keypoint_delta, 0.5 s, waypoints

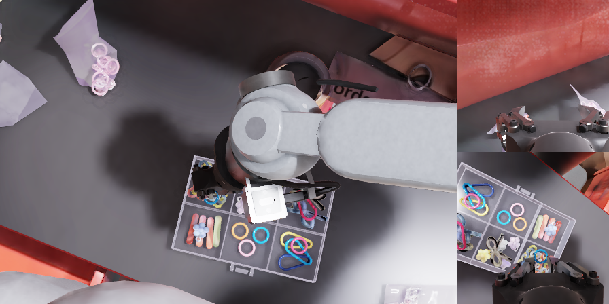R -23 1013 152, -22 97 -5, -95 -23 -21, 22. L -369 848 340, 55 59 59, 71 5 -70, 89. Camera 1052, 0 98 20, 100 0 0

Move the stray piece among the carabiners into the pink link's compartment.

R499492496501500499511504501
